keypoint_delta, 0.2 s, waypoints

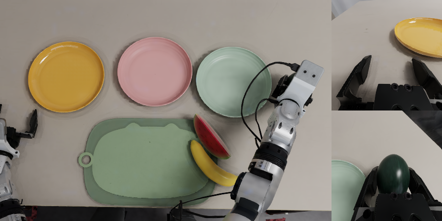R 327 876 341, 42 55 72, 87 -2 -49, 51. L -378 916 281, 9 25 96, 99 12 -12, 82. Camera 932, 0 96 29, 100 0 0

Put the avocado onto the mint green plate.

R447471517538497481465500521
